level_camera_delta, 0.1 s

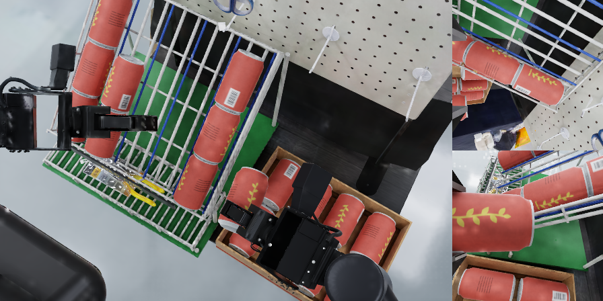R 26 857 253, -40 77 50, 78 57 -26, 63. L -147 781 401, 83 51 23, 56 -75 -35, 71. Camera 1111, 0 91 41, 100 0 0

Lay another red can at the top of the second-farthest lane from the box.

R471467518508491523459 L521496465485501482499
